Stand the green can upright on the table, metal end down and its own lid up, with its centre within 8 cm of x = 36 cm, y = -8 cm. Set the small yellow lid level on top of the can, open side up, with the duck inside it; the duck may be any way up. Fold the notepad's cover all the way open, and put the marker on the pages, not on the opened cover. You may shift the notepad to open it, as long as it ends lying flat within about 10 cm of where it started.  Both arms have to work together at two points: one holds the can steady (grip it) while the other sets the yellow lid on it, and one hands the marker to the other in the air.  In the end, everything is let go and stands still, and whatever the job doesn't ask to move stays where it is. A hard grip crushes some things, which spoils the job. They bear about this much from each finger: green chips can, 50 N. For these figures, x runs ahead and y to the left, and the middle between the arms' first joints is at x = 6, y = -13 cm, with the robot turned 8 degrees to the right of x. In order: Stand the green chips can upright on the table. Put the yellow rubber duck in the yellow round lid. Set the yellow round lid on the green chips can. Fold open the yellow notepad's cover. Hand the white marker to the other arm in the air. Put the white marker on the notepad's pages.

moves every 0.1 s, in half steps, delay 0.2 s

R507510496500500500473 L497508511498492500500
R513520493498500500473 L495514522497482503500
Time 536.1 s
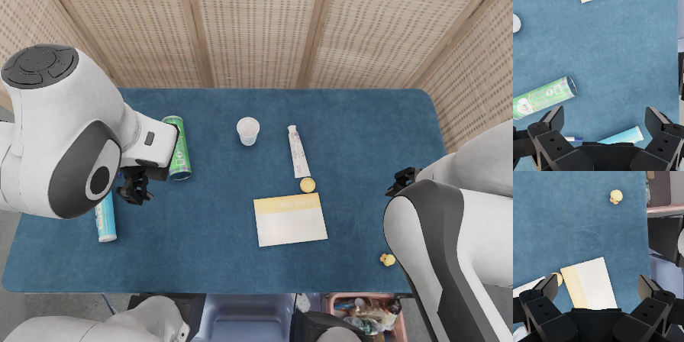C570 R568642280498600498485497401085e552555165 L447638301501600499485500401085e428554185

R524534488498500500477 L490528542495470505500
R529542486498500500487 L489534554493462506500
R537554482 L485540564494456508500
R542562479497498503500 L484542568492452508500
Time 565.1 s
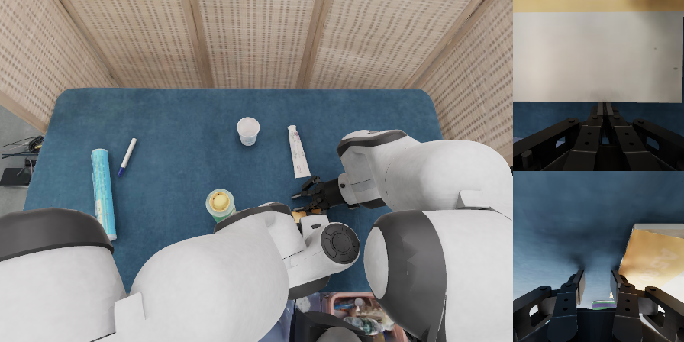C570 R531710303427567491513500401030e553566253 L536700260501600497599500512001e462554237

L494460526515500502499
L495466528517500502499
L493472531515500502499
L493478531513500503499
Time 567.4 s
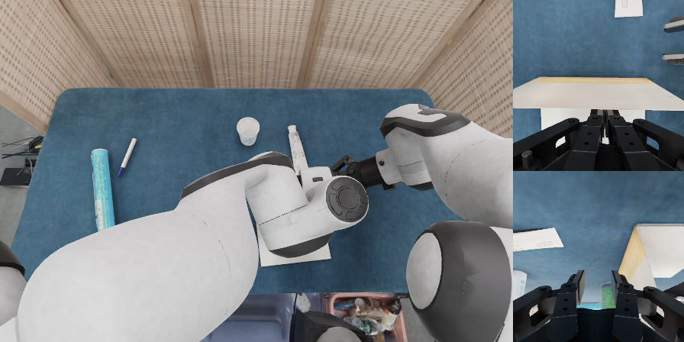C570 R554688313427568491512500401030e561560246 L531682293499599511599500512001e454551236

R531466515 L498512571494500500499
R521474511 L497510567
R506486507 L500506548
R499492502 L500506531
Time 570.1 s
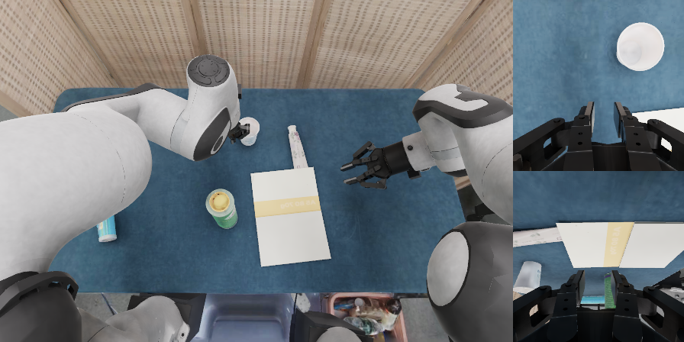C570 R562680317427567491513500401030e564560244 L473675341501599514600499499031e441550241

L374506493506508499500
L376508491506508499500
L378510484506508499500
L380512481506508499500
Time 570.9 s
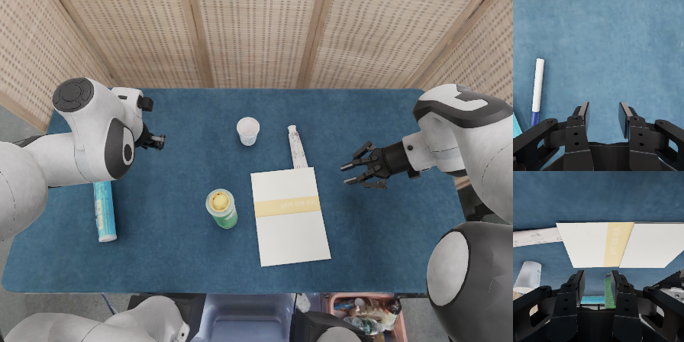C570 R562680317427567491513500401030e564560244 L420679336504598520599499488032e430548235

L385532480504508499500
L389544485506508499500
L433564503504508501500
L475580517504506501500
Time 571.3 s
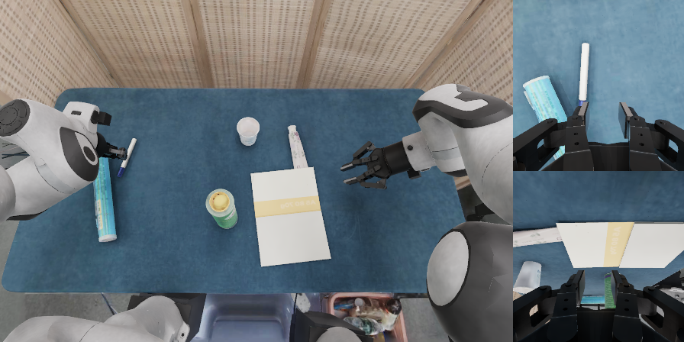C570 R562680317427567491513500401030e564560244 L394686331506597524598499483032e427550241

L504566522
L498542517504502501500
L493508506
hold
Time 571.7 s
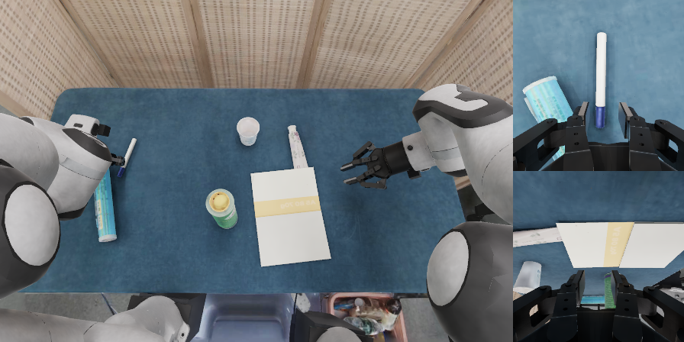C570 R562680317427567491513500401030e564560244 L392699334506597525598499480032e429555256

hold
hold
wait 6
L502516508
L504534515
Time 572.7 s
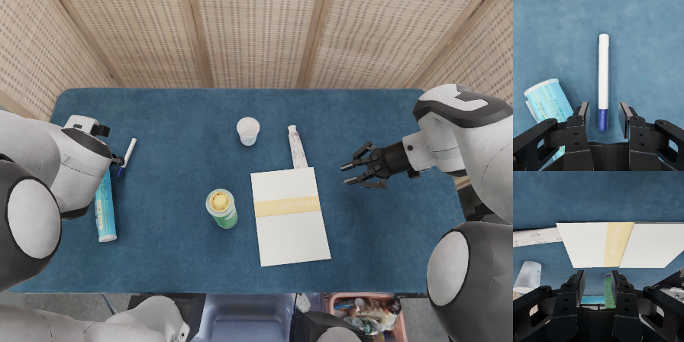C570 R562680317427567491513500401030e564560244 L391699334506596526598500479032e429556259

L503548520
L501546518
L499528513
L498518509
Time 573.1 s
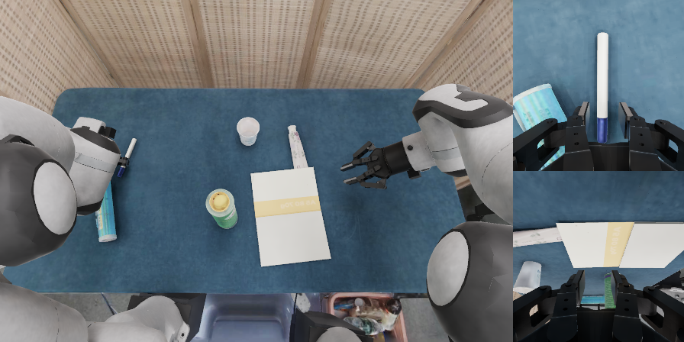C570 R562680317427567491513500401030e564560244 L392707337506597525598500479032e429560264

L500512506
L499514504
L499510504500500500468
L499506504500500500468
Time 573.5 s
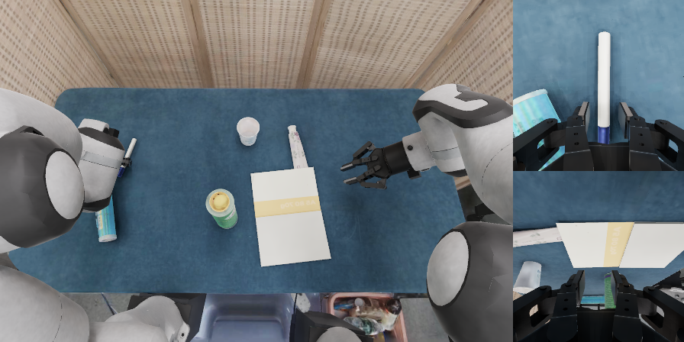C570 R562680317427567491513500401030e564560244 L392710338506596526598500479032e428562268

L501502504500500500471
L500502502500500500481
L500502500500500498487
L500502500500500498487
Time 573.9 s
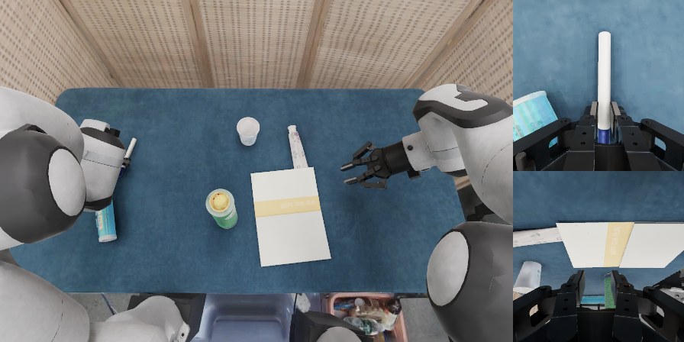C570 R562680317427567491513500401030e564560244 L392710338506596526598500479013e428563268

L500502500500500500487
hold
hold
hold
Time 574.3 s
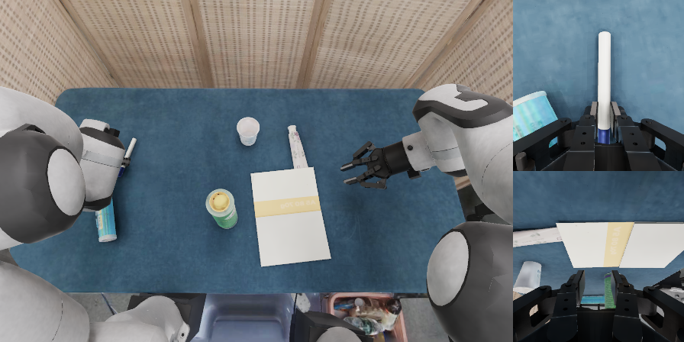C570 R562680317427567491513500401030e564560244 L392710338506596526598500479013e428563268

hold
R497496503501500498510 L500482500
R493494506501500498510 L500464500
R489490507501498496507 L504424501
R487488505 L508402498501502498490
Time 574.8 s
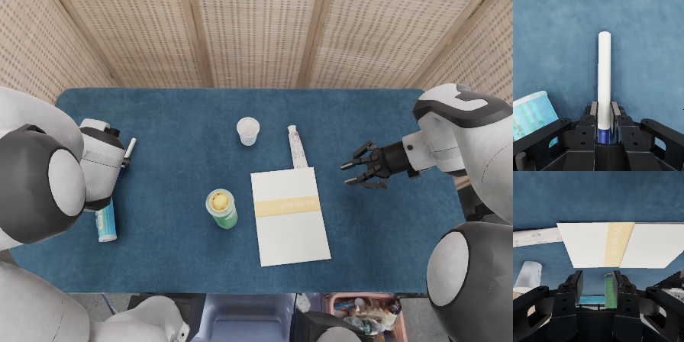C570 R562680317427568491513501401040e563559244 L392708339505597526598500479013e429560264

R486486508500498494500 L540396494500510498490
R484484510500498492500 L568404491498518499490
R481480513502498491500 L599426493498522500490
R479478514502498491500 L610444492500526500490
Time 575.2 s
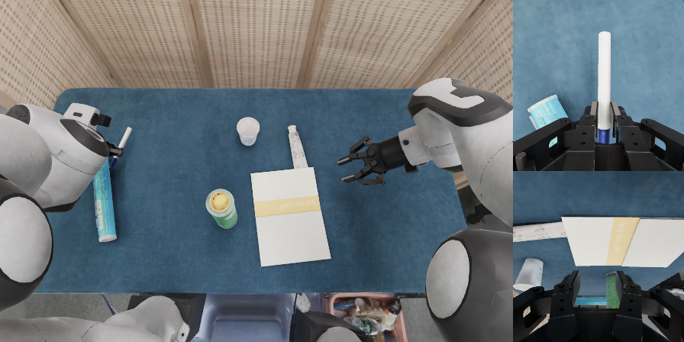C570 R559677319430570490514501401040e562558242 L400688338509596525596499471013e429552248

R479478514502498491500 L611458490500528500490
R475476517499496490500 L616458493500528500490
R472474520499496490500 L615458497500528500490
R473472522501496487500 L615462497500528500490
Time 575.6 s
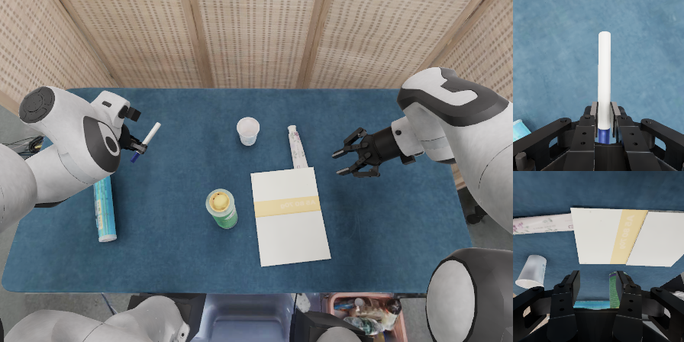C570 R554672323434574490517501401040e560556239 L424678338514596523587499451013e429548234

R472472520503496487500 L616468501500528500490
R472472518501496489500 L619470504500528500490
R472474520501496489500 L618478511500528500490
R476476519501496489500 L619484513500528500490
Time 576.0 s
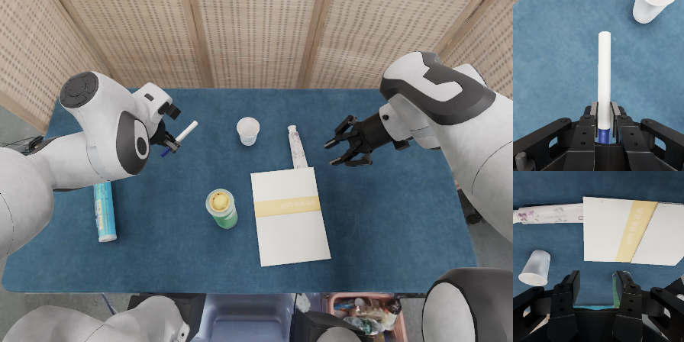C570 R547666328440579489520501402040e558555237 L450671338518596519574499433013e432547231

R475476517501498489500 L618492517500528500490
R477476514502498491500 L618494519500528498490
R483480515502498491500 L619496515500528498490
R485482512500498492500 L620498508500530500490
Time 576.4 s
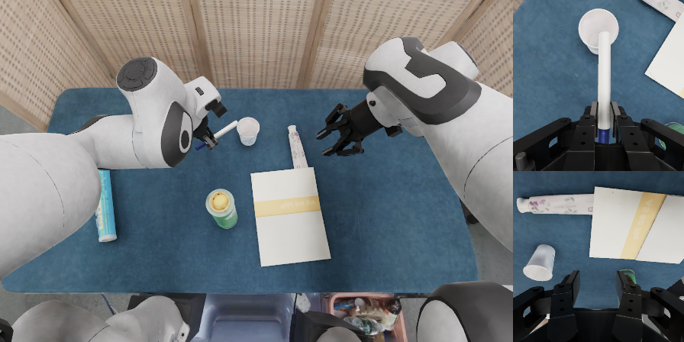C570 R542662332446583488523501403040e556554235 L476669340522596515558499418013e437548235

R486484510500498494500 L616498487500530500490
R486486510500498494500 L612498471500530498490
R491488506 L588498459500526498490
R493490506 L570500457500520500490
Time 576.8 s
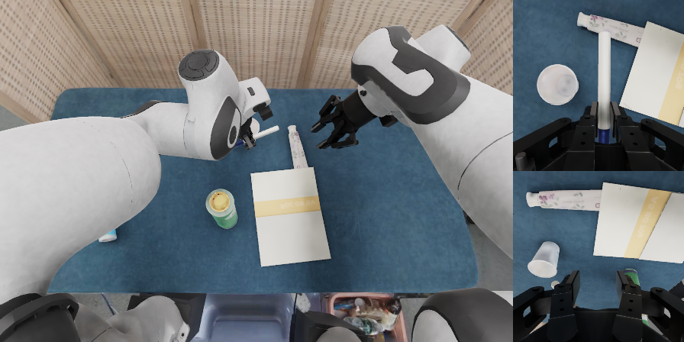C570 R538659335450586488524501403040e555554235 L501670338525596509537499407013e444550240

R495494503499500496500 L543498466500512500490
R495494503 L527498478502508500490
R494496501 L509496494
L501496498
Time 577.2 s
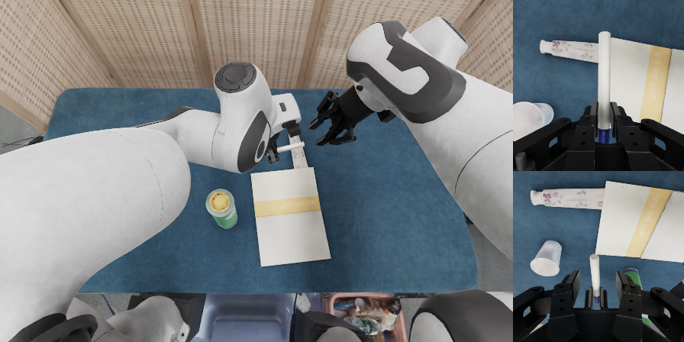C570 R537657336451586488525500403040e555554235 L513670331526596505526498404013e447550240

R504500499 L498496500
L498494500
L498494500
L498494500
hold
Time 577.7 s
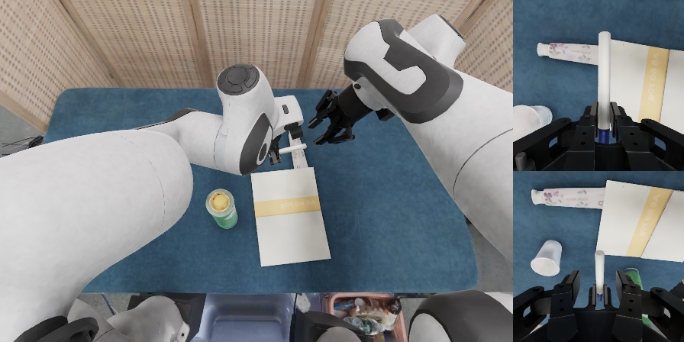C570 R537657336452587488525500403040e554554235 L513670330526596506526499403013e447550240

hold
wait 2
R488516495
R477530491
R471544491
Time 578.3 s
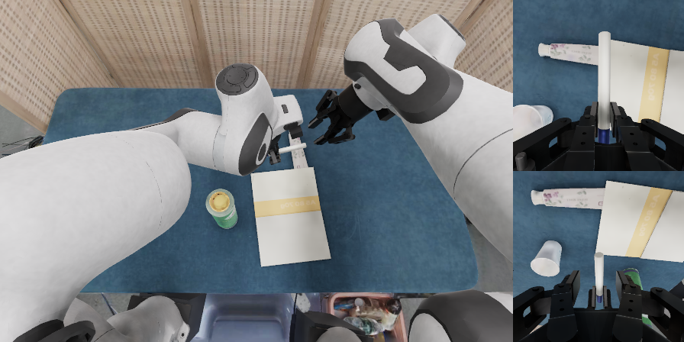C570 R536657336452587487525499403040e554554235 L513670330526596506526499403013e447550240

R472544495
R479534497502500501500
R483528498
R485524500
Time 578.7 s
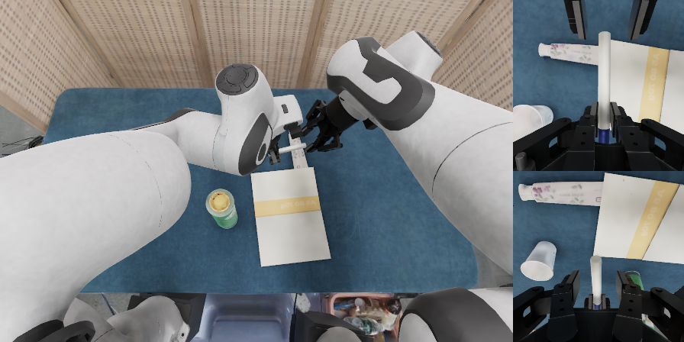C570 R531666334452587487525499403040e552555236 L513670330526596506526499403013e446550240

R487524499
R492514500502500500460
R496506501502500500460
R499500502500500500464
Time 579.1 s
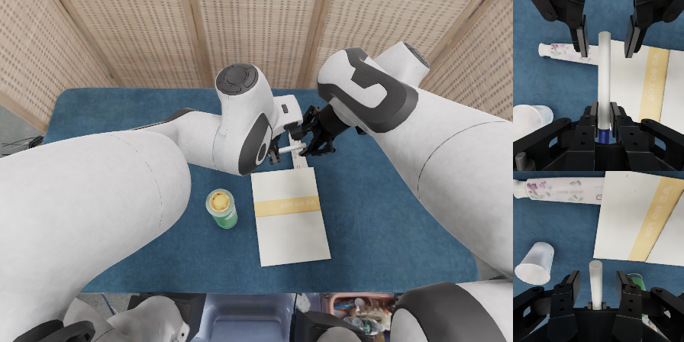C570 R529670333452587488525500403036e552556237 L513670330526596506526499403013e446550240

R500500500500500500475
R500500500500500500484
R500502500500500500487
R500502500500500500487
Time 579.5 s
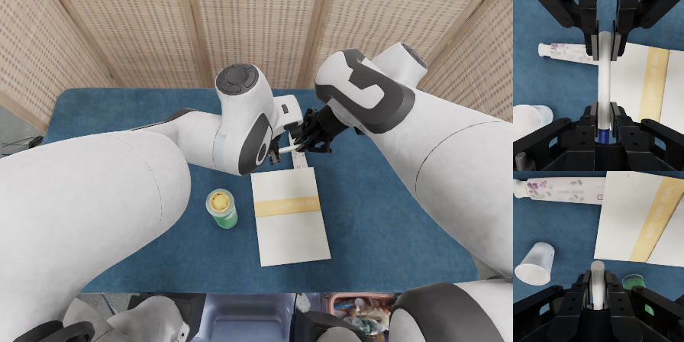C570 R528670333452587488525500403013e551556238 L513670330526596506526499403013e446550239

R500502500500500500487
L500500500500500500527
L500500500500500500527
L500500500500500500527
L502500500500500500518
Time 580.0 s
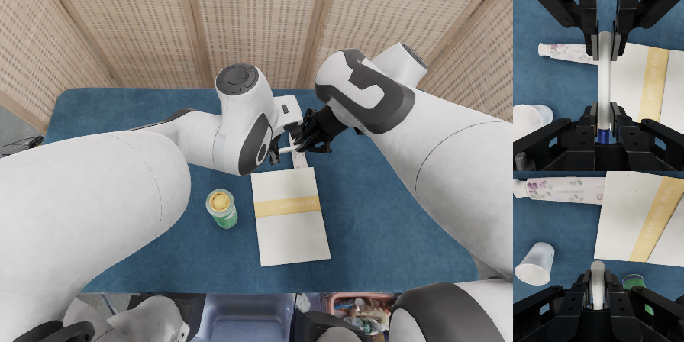C570 R528670333452587488525500403013e551556238 L513670330526596506526499403022e446550239

L498488499500500500509
L496474499
R520508505 L486454495
R537516509 L480444495
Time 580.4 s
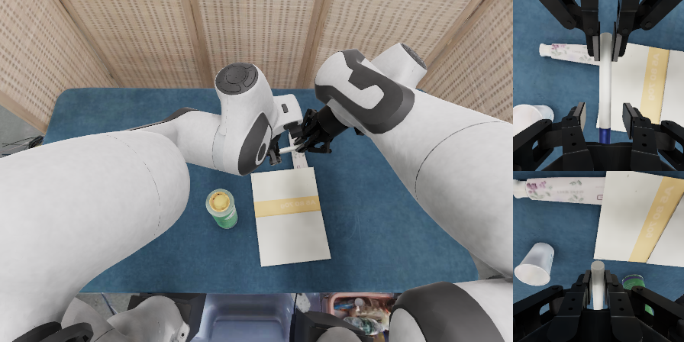C570 R528670333452587488525500403013e552556238 L513667330526596507526500403040e445549238

R543534474 L460440496
R532544438 L441442497
R513552399 L423450497
R506552387 L417456499
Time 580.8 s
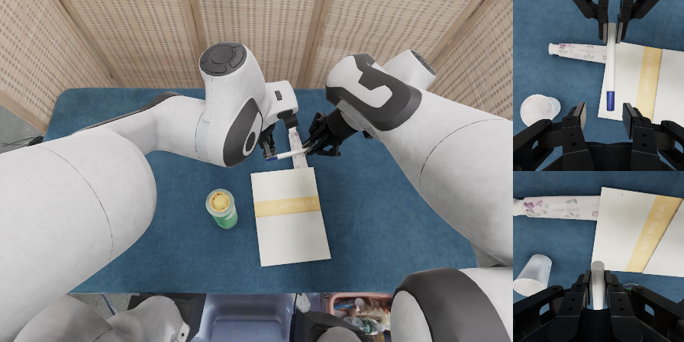C570 R536677328453587487525499403013e553556237 L505655330526596507526499404040e439547230

R503554382 L417460499
R504556385 L418458501
R506554387 L425458499
R506552387 L429462498
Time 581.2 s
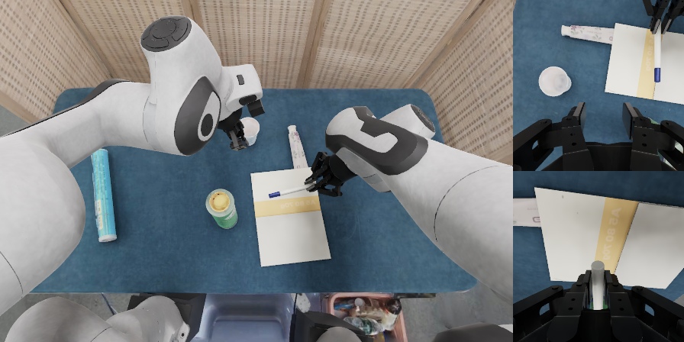C570 R538688304453587487525499403013e555552229 L487645331526596507526499404040e431547221

R504546404 L444472498
R502540421 L454478499
R500536452 L471484499
R498532469 L479488499
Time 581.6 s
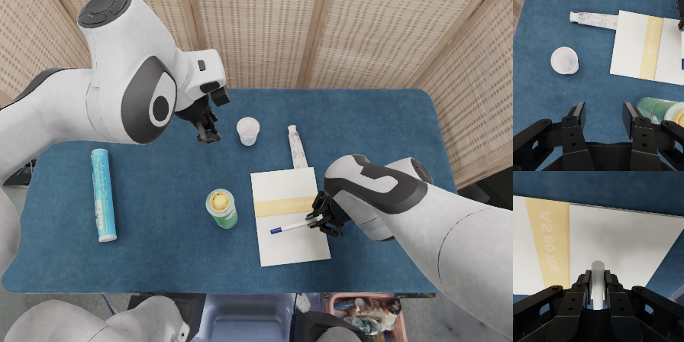C570 R539699283453587487525499403013e556550224 L474639331526596507526499404040e427547215

R499534490 L491494498
R499536496
R499526502
R497516505
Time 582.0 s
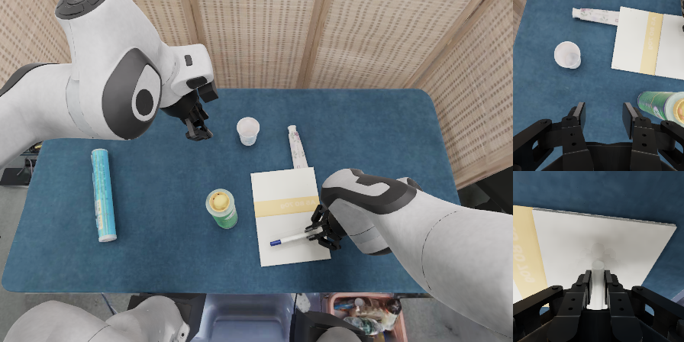C570 R539706279453587488525500403013e555551228 L472637331526596507526499404040e426547214

R499510502
R500512500
R500508500
hold
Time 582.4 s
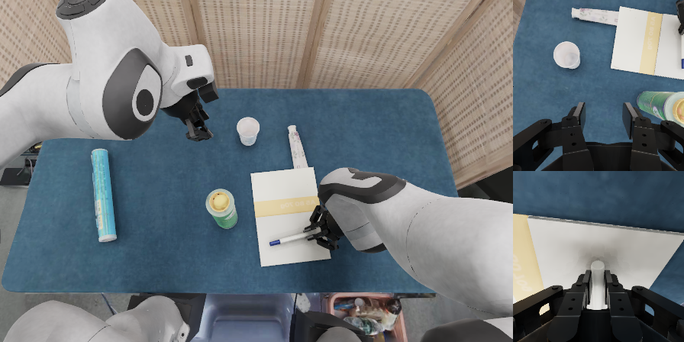C570 R539709279453587488525500403013e554553232 L472637331526596506526499403040e426547214

hold
hold
hold
R500498498500500502527
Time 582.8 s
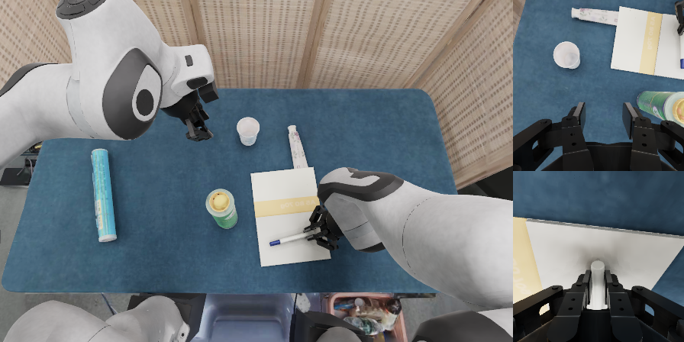C570 R539709279453587488525500403013e553553233 L472637331526596506526499403040e426547214

R500498498500500502527
R500498500500500500526
R500500500500500500517
R500482500500500500507
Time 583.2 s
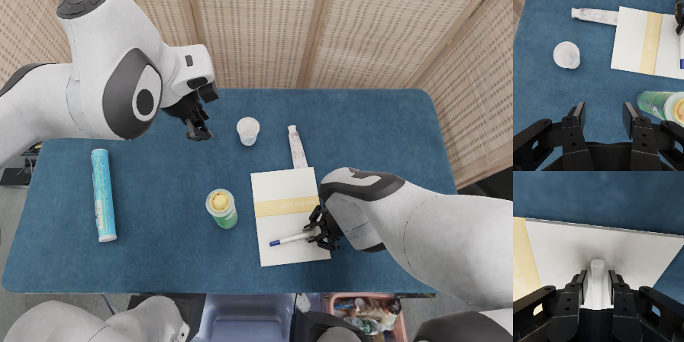C570 R539709279452587488525500403033e554553232 L472637331526596506526499403040e426547214

R500464500
R509436512
R520426520
R536420542
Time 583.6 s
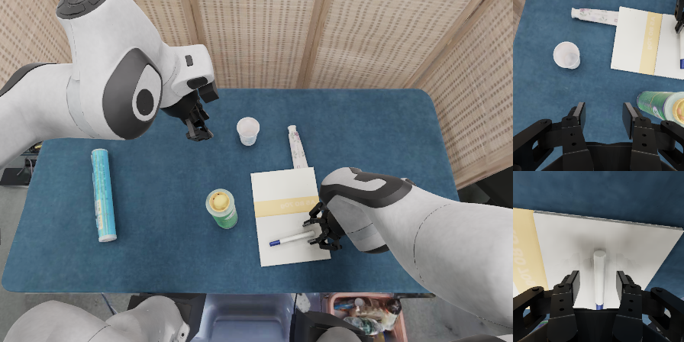C570 R539702281452587489525501403040e556551226 L472637331526596506526499403040e426547214

R544422557
R541432555
R534446543
R521464526
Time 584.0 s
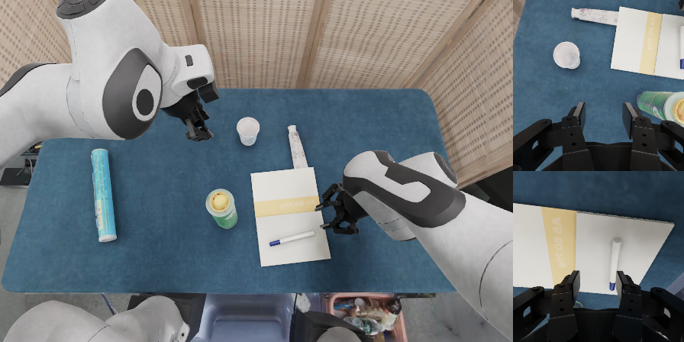C570 R547686291452587489525501403040e560548216 L472637331526596506526499403040e426547214

R515474519
R508490506
R504498501
hold
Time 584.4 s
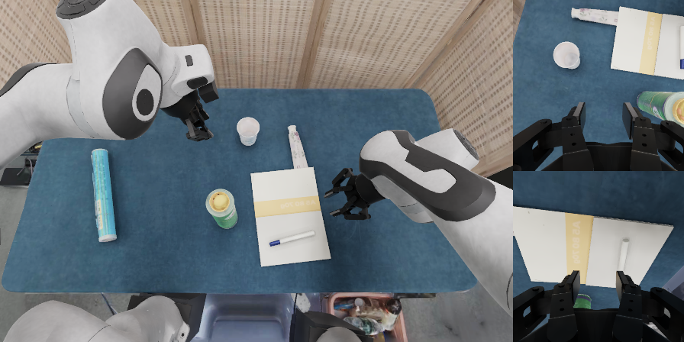C570 R550680296452587488525501403040e561548215 L472637331526596506526499403040e426547214

hold
hold
hold
hold
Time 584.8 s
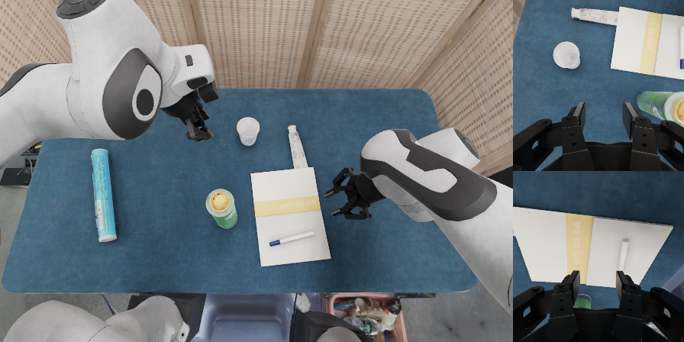C570 R550680296452587488525501403040e561548215 L472637331526596506526499403040e426547214

hold
hold
hold
hold
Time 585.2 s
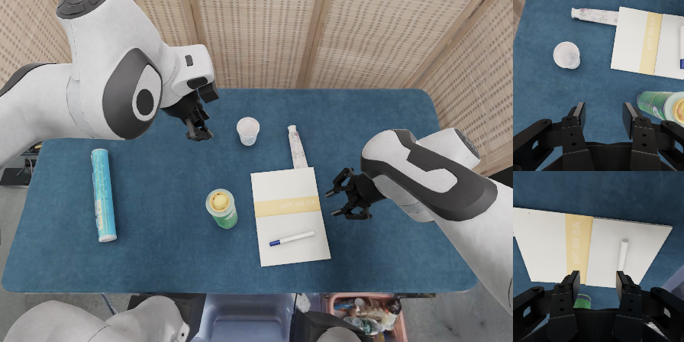C570 R550680296452587488525500403040e561548215 L472637331526596506526499403040e426547214

hold
hold
hold
hold
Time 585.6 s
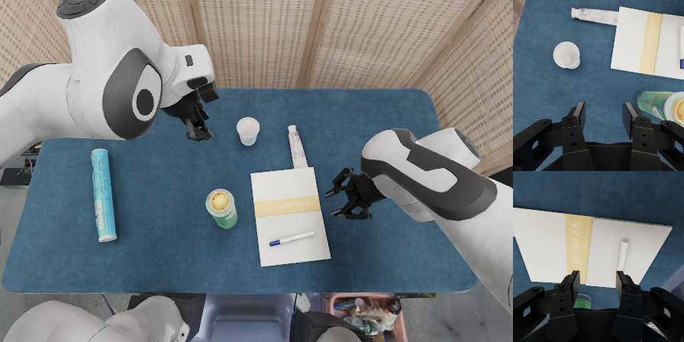C570 R550680296452587488525500403040e561548215 L472637331526596506526499403040e426547214

done
